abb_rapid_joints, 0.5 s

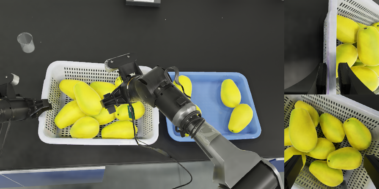R joints 34 95 -76 0 55 7, 313 -76 181, 34 20 -92, 46 -89 -1, 83. L joints -6 87 -40 -59 35 33, 302 150 105, 39 -54 -75, -3 -82 57, 15. Camera -3 -1 859, 42 -17 -89, -6 -99 16
T_ROB_R: MoveAbsJ [34.0,94.8,-75.7,0.5,55.1,7.2], vmax, fine, tool0;
T_ROB_R: g_MoveTo 82.8;
T_ROB_L: MoveAbsJ [-6.5,86.9,-40.0,-59.0,35.0,33.5], vmax, fine, tool0;
T_ROB_L: g_MoveTo 14.8;

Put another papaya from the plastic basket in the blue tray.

T_ROB_R: MoveAbsJ [43.7,105.7,-89.4,-1.1,54.6,10.3], vmax, fine, tool0;
T_ROB_R: g_MoveTo 81.7;
T_ROB_L: MoveAbsJ [-6.5,87.2,-39.6,-58.6,34.8,33.5], vmax, fine, tool0;
T_ROB_L: g_MoveTo 0.0;
